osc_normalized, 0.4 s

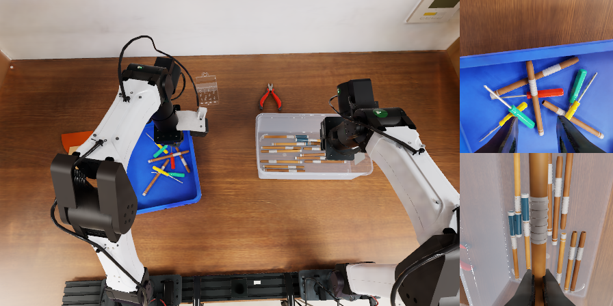R 343 -235 143, 27 1 -96, -96 3 -27, 7. L 378 164 114, -7 -5 -100, -100 -6 7, 28. Camera 67 30 794, 37 -2 -93, -3 -100 1

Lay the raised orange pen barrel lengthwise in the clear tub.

[0.005, -0.032, 0.000, -0.001, 0.013, -0.010, 1.00, -0.001, -0.003, 0.001, 0.000, 0.003, -0.005, 0.39]
